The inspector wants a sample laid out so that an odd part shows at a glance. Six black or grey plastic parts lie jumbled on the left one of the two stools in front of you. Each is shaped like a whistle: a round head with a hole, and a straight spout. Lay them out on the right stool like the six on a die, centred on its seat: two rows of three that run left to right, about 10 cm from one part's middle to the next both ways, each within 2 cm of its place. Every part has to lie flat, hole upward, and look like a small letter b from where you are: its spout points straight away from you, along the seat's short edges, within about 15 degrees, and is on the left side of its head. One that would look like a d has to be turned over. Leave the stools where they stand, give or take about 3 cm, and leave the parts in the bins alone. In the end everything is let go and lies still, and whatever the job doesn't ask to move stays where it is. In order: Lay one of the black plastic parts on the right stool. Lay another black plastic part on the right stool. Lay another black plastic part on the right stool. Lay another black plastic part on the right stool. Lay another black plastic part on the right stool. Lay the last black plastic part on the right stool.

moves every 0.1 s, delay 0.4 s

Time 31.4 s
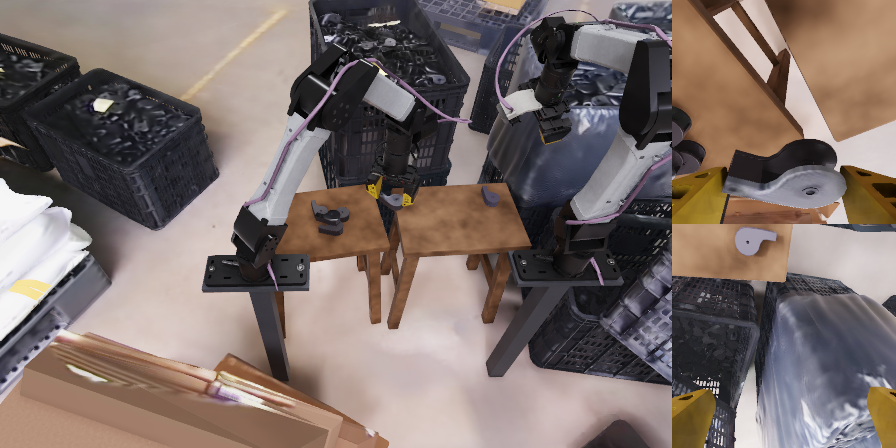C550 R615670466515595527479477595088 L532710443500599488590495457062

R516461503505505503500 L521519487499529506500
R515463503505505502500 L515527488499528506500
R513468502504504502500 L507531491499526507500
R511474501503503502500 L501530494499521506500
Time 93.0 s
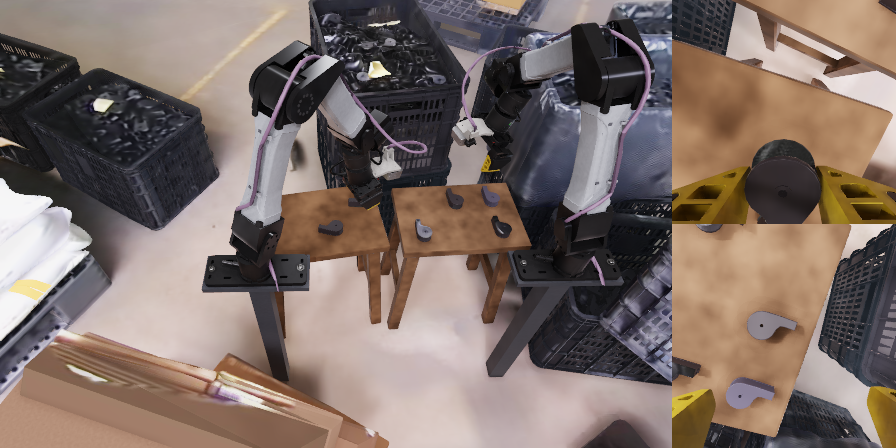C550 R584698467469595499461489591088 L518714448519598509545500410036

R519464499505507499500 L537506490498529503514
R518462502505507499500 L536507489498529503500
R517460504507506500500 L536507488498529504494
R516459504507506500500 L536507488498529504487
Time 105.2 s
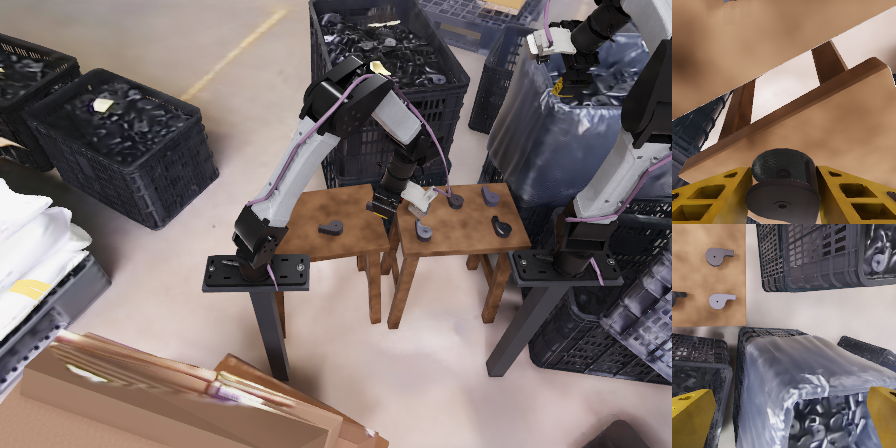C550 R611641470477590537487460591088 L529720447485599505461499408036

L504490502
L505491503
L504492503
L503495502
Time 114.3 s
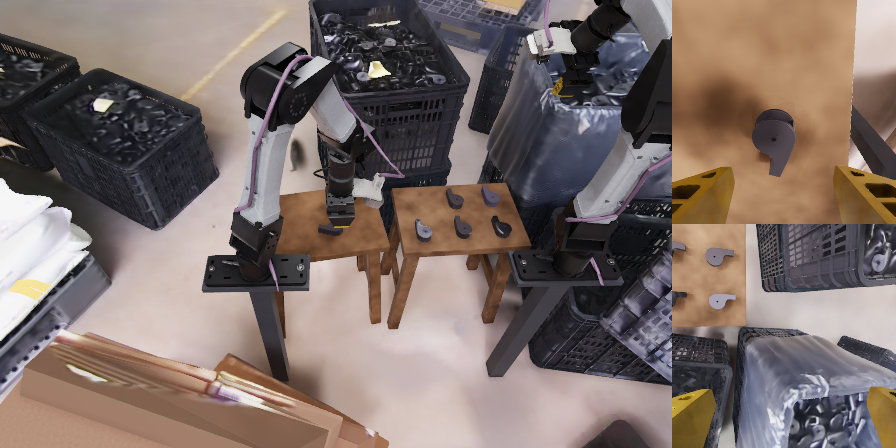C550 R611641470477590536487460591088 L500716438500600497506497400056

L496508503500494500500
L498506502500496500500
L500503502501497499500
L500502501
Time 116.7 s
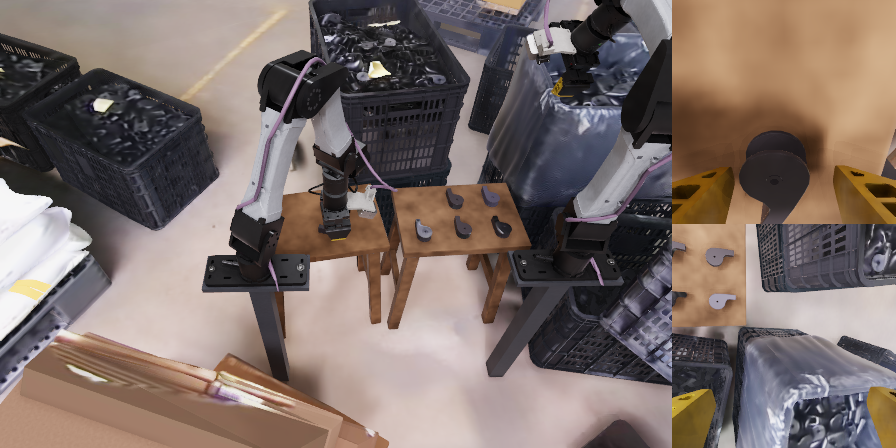C550 R611641470477590536487460591088 L498730438501600497515497401056

L502500503
L502500502
L502500502
L501500502
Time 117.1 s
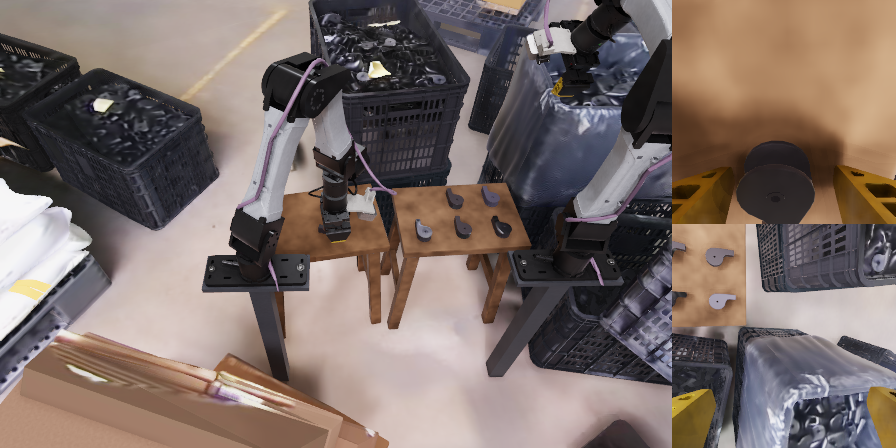C550 R611641470477590536487460591088 L498732439501600498516497401056

L501500501
L501500501501502500472
L501499501501502500472
L501499501500501500486
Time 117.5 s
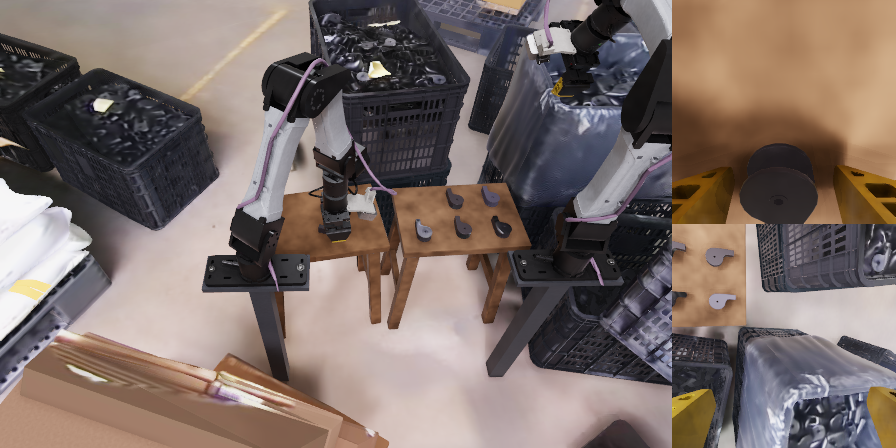C550 R611641470477590536487460591088 L498732439502600498516498401056

L501499500500501500494
L500500500500501501494
L500500500500501501494
L500488500500500501504
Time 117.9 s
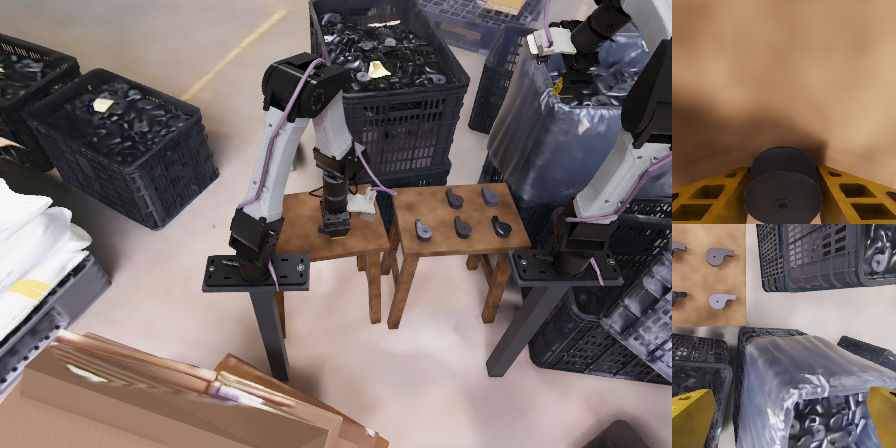C550 R611641470477590536487460591088 L498732439502600498514498401035

L500477501
L499459501
L500444503
L500455502
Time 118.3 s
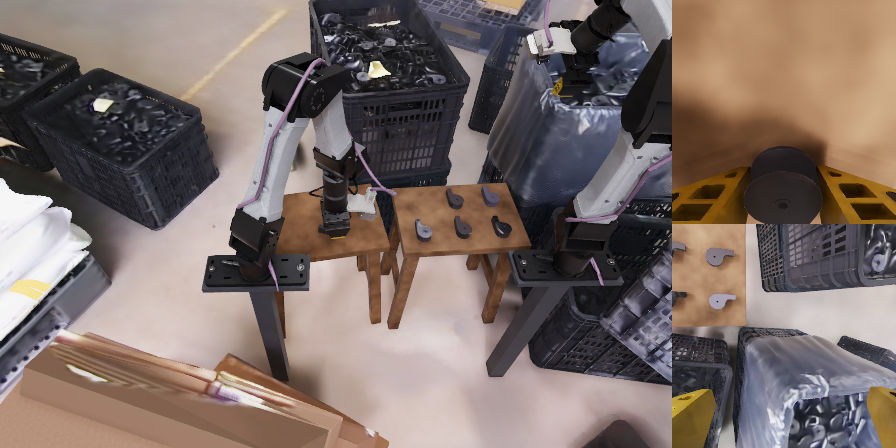C550 R611641470477590536487460591088 L498732439502600498514498401035

L498474498
L494492493497500503500
L493497492497500503500
L496497496
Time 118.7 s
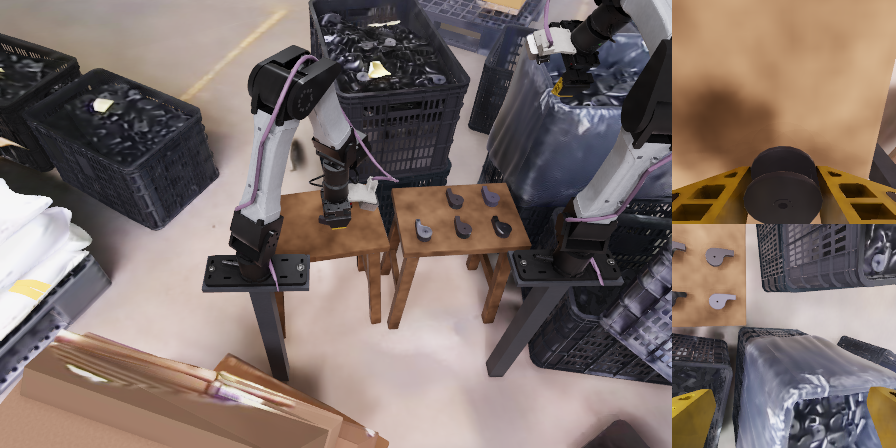C550 R611641470477590536487460591088 L499721440503600500514499401035

L498497498
L498497499
L499497501
L500497501
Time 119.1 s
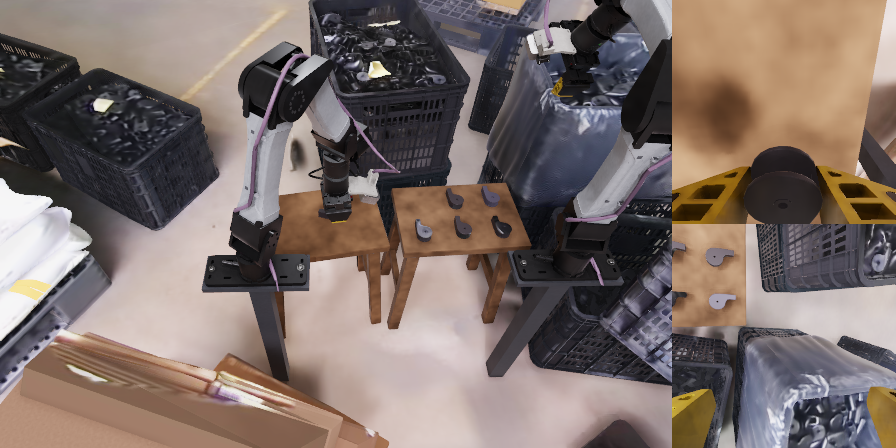C550 R611641470477590536487460591088 L499718440502600498514498401035

L501498502
L501498502
hold
hold
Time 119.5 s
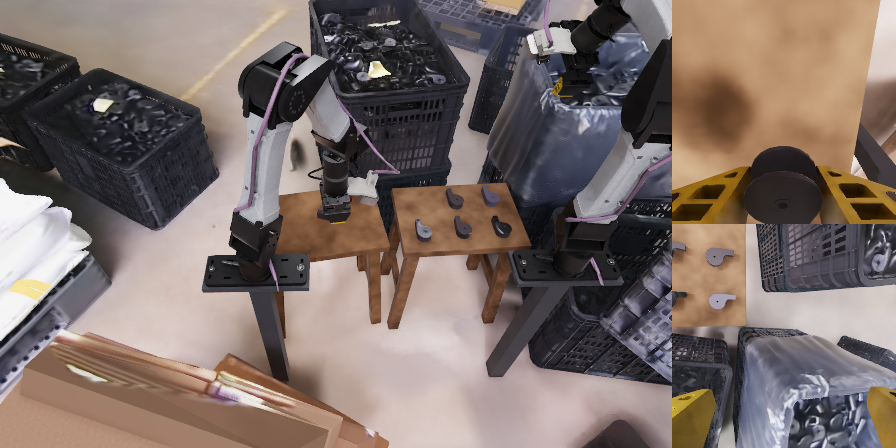C550 R611641470477590536487460591088 L498718439501600497514497401035

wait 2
L513500505500507499500
L526499510500516499500
L537500515500523499500
L540503514499526500500
L535507509497527502500
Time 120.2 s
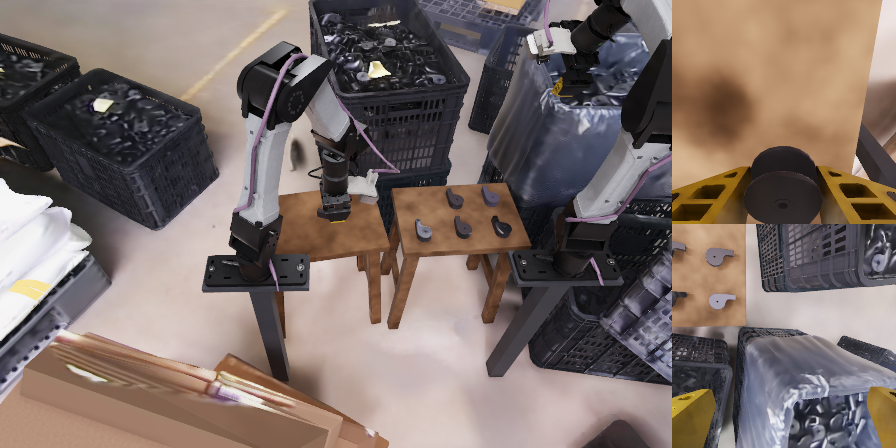C550 R611641470477590536487460591088 L498717439501600498513498401035

L532508506496527503500
L533507506496528503500
L533507506496528503500
L533507506496528503500
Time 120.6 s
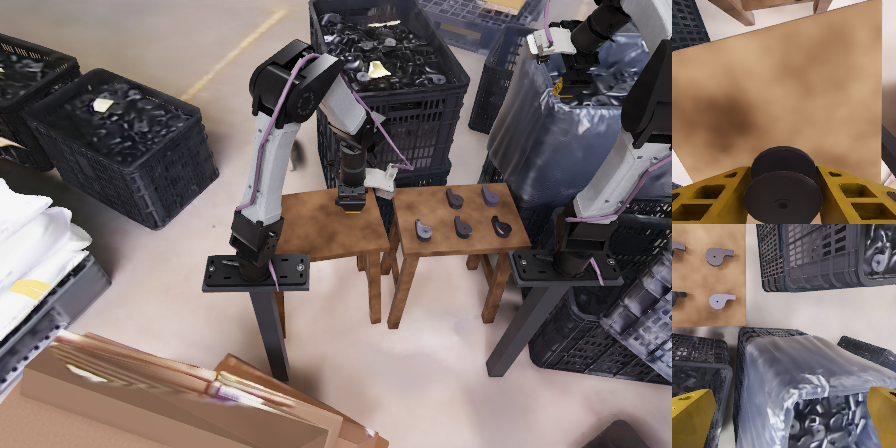C550 R611641470477590536487460591088 L511715446504600502493502400035

L533508506496528503500
L532509506496528503500
L532510505496529504500
L532511505496529504500
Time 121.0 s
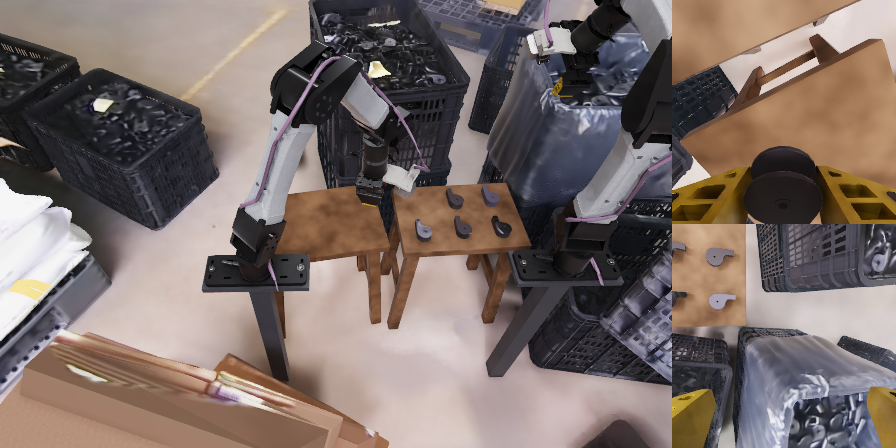C550 R611641470477590536487460591088 L524714451504600501467503406036

L532511504495529504500
L530514504495529504500
L529518503495529504500
L522528499495528505500
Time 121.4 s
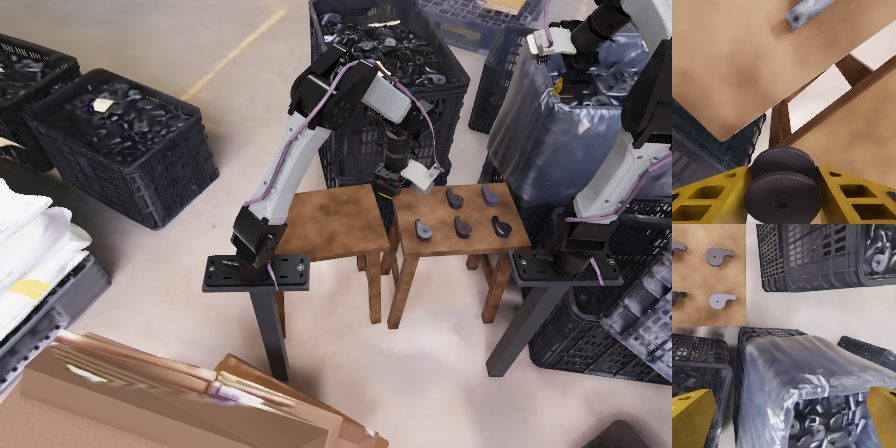C550 R611641470477590536487460591088 L537713456504600502442504418035

L514535495495526505500
L506535492494522505500
L500534492495516504500
L500530494496510503500
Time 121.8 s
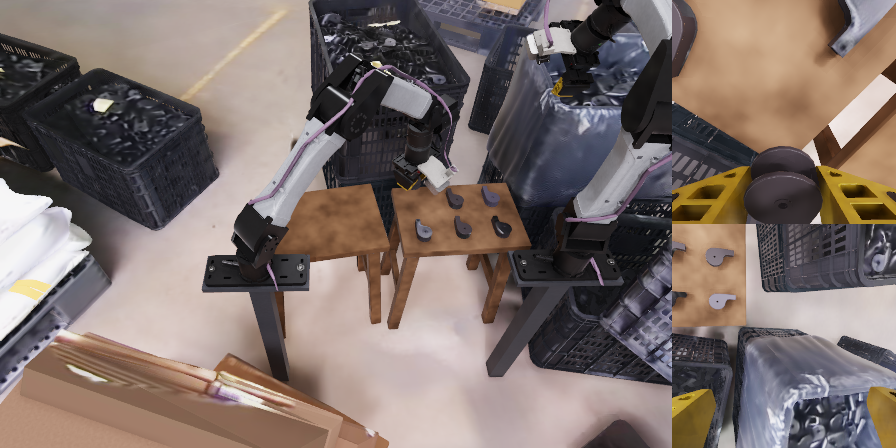C550 R611641470477590536487460591088 L550714461504600502422505437036

L500527494496507502500
L501526495497505501500
L502524495497504500500
L502523496498502500500
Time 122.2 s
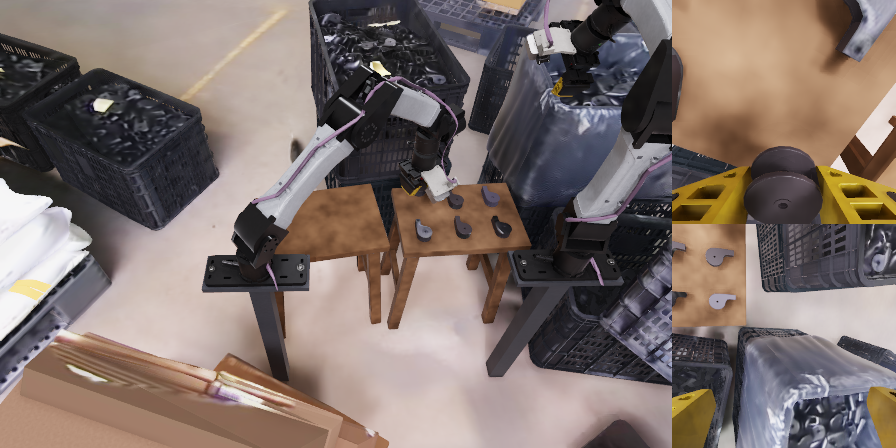C550 R611641470477590536487460591088 L553721461501600500412501453036

L501524495497502500500
L500526494497501501500
L500526494497501501500
L500523494497501501500
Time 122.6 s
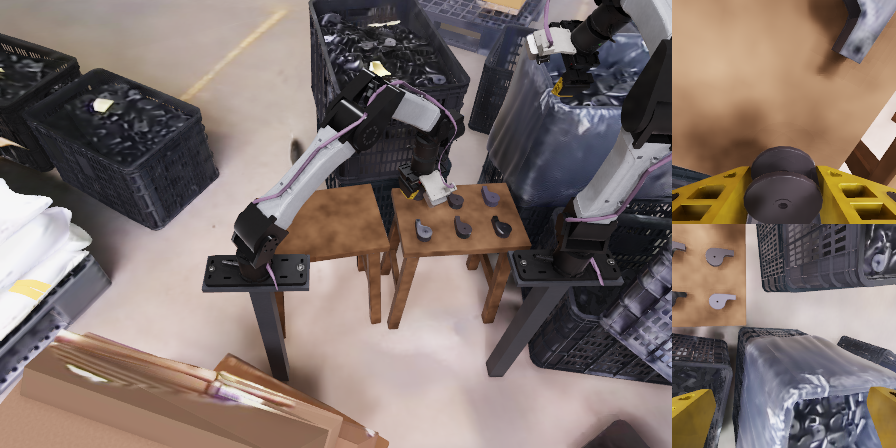C550 R611641470477590536487460591088 L553724461500600499410500457036

L501519494
L501516495
L501515495
L501516495
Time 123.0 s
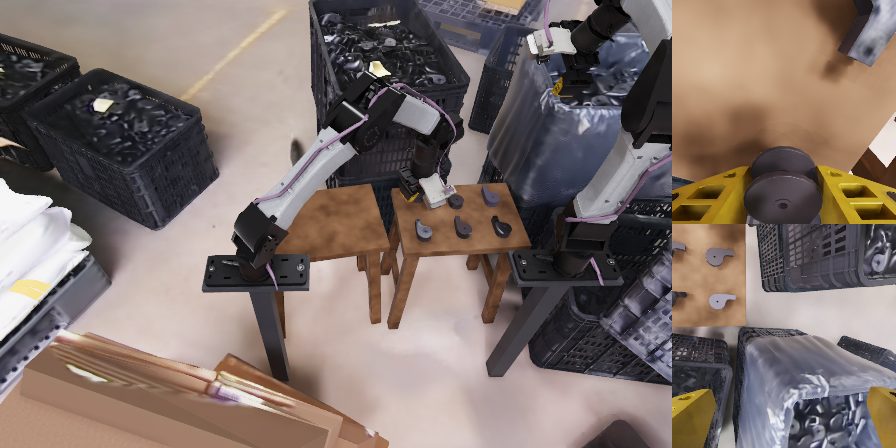C550 R611641470477590536487460591088 L553727461500600499410500457036

L501515494
L500514495
L501508495
L502502498
L502499500
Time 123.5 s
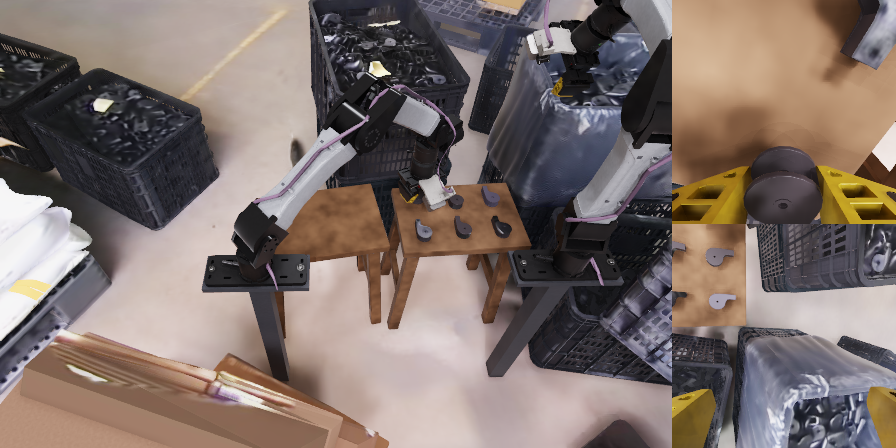C550 R611641470477590536487460591088 L553728461500600499410499457036

L502499501
L500499500
hold
hold
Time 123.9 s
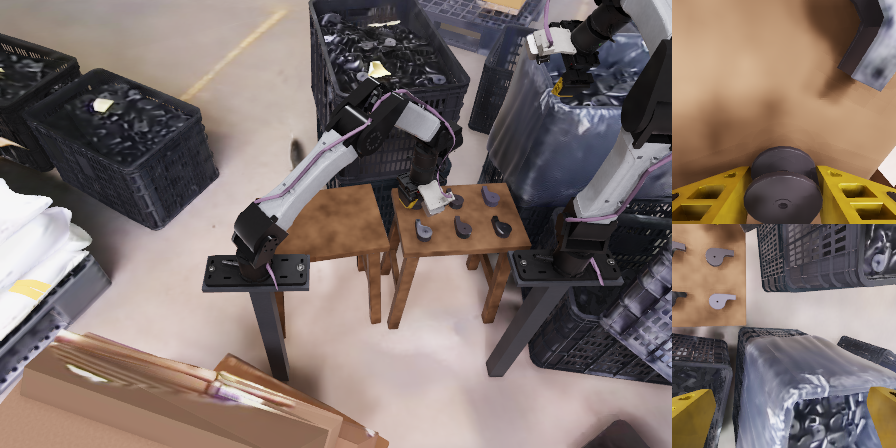C550 R611641470477590536487460591088 L552731459499600497409498458036

hold
L499500500500500500527
L499500500500500500527
L499500500500500500517
hold
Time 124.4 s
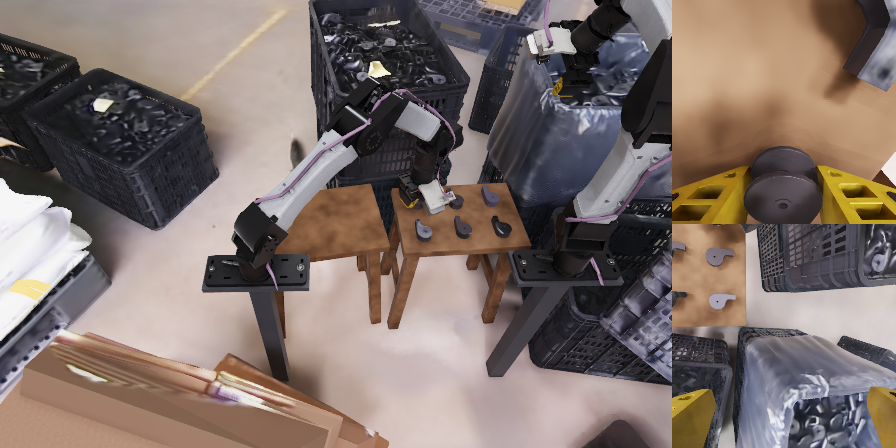C550 R611641470477590536487460591088 L553731459500600497409498458036

hold
hold
L498491499
L498483500
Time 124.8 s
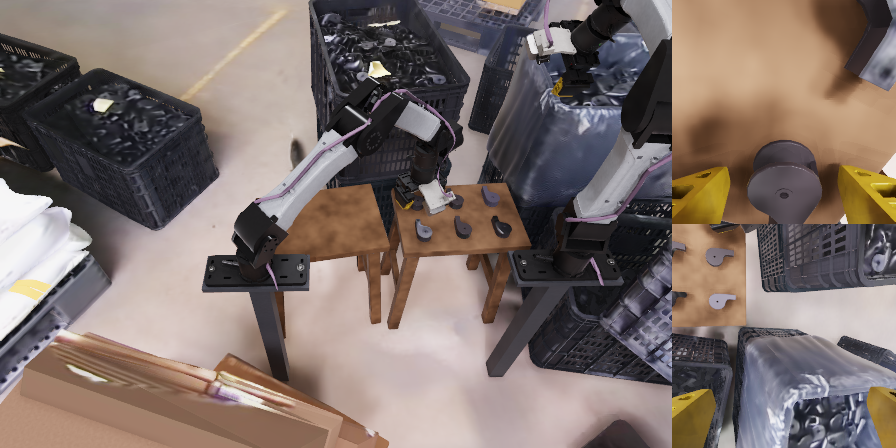C550 R611641470477590536487460591088 L553731460500600497409499458062

L499469500
L500455501
L501448502498496496500
L503448503495492492500
L503454502491487488500
L499460503488483487500
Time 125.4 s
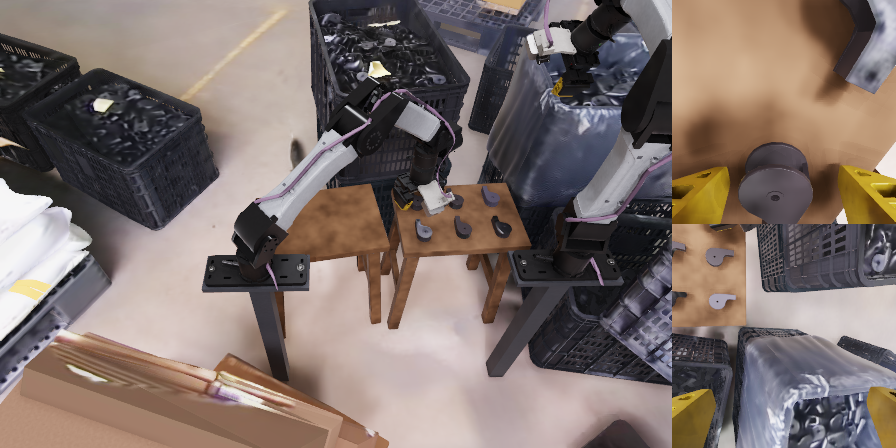C550 R611641470477590536487460591088 L552730459498600496409497458062

L497464502486481486500
L498465500485481486500
L500465498485481485500
L502463498486481484500
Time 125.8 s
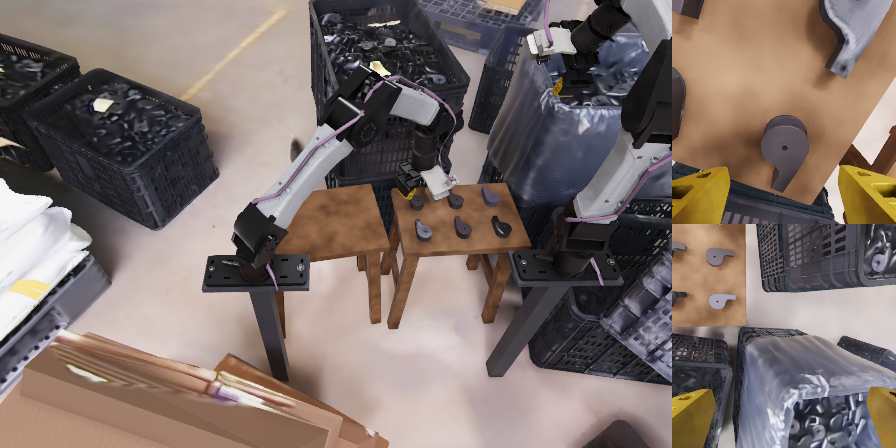C550 R611641470477590536487460591088 L553719459506599491412501453062

L502462499486481483500
L504461503487481482500
L505461506487481482500
L505462506487481482500
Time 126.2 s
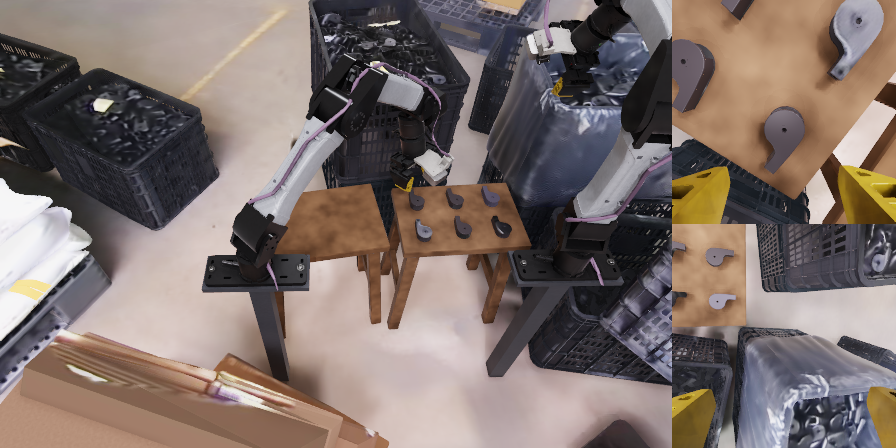C550 R611641470477590536487460591088 L551713460520596480422504438062

L505462505487481482500
L505461505487481481500
L506460506487481481500
L506459508488481481500
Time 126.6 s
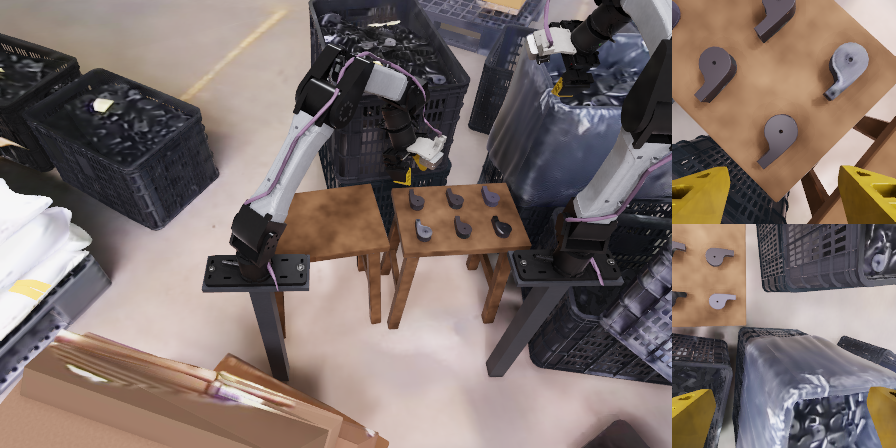C550 R611641470477590536487460591088 L549706461537589472435503424062

L507466508492486485500
L508472506496491489500
L509478505499496492500
L507482503500498494500
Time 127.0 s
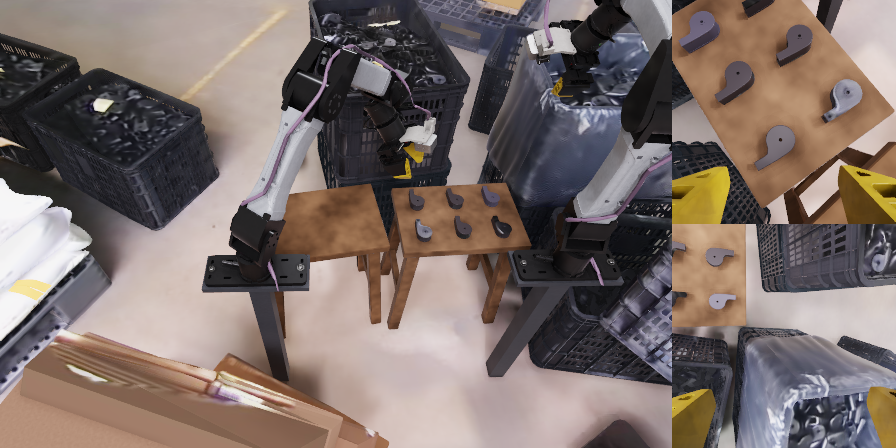C550 R611641470477590536487460591088 L547700461554578469450499413062

L505483503501498495500
L505483504501498496500
L504485503501499496500
L503489503
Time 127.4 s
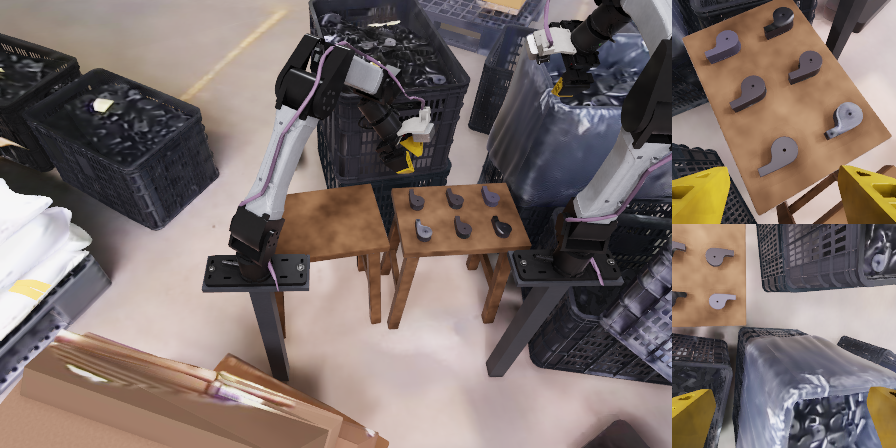C550 R611641470477590536487460591088 L548696462562572469458498409062

L501495502
L500498502
L500499503
L500499502
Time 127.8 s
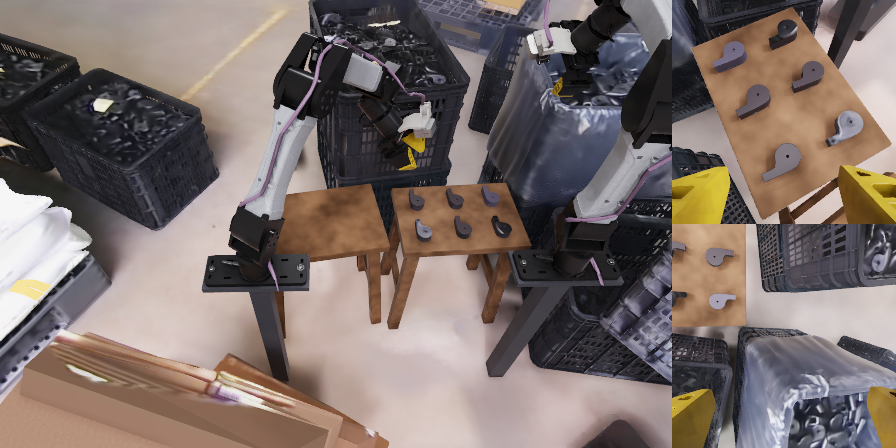C550 R611641470477590536487460591088 L549693462565570470459499409062

L500499502
hold
hold
hold
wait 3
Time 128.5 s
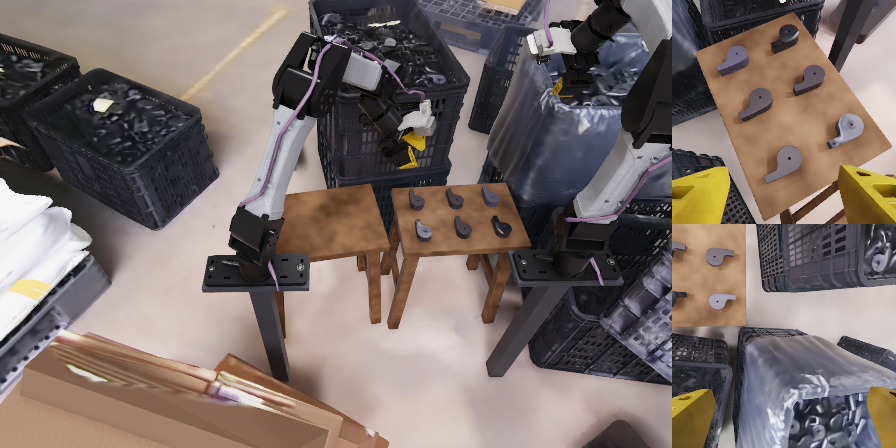C550 R611641470477590536487460591088 L549692463566569470459500409062

hold
hold
hold
hold
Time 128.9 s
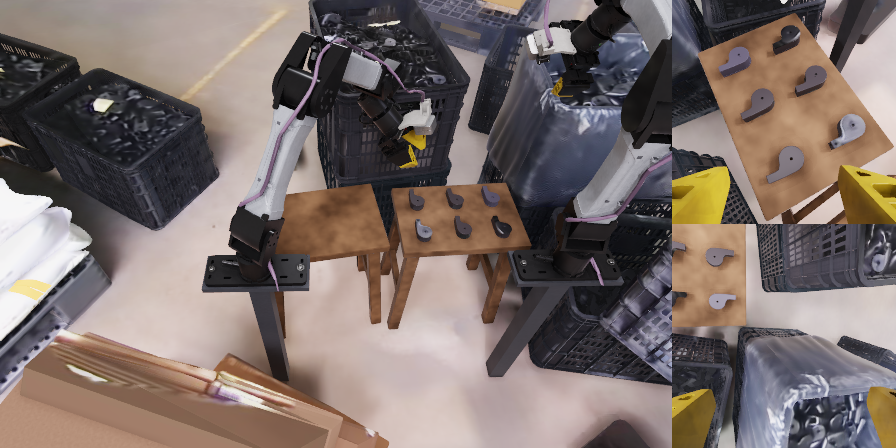C550 R611641470477590536487460591088 L549692463566569471459500409062

hold
hold
hold
hold
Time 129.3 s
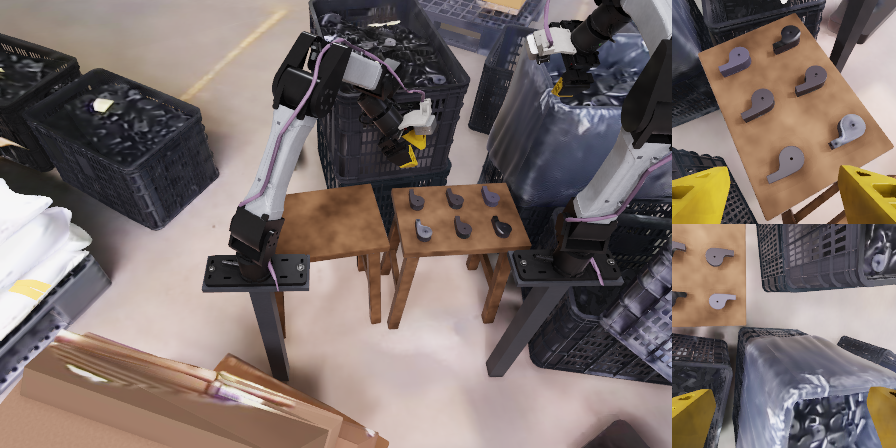C550 R611641470477590536487460591088 L549692463566569471459500409062

hold
hold
hold
hold
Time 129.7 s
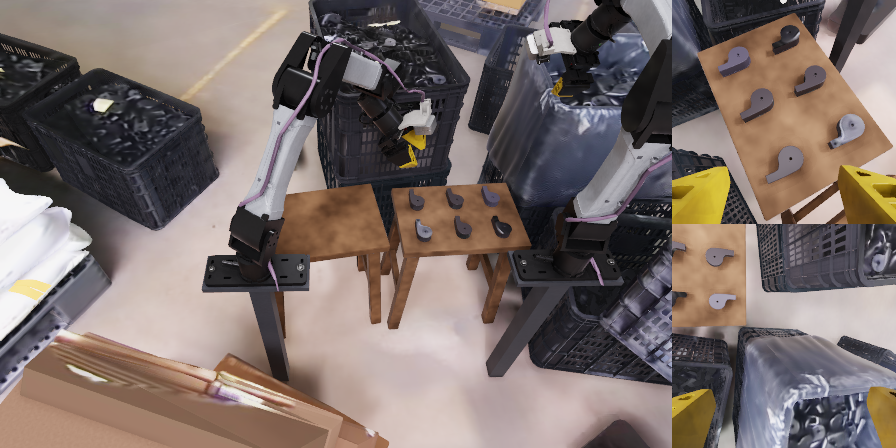C550 R611641470477590536487460591088 L549692463566569470459500409062

done
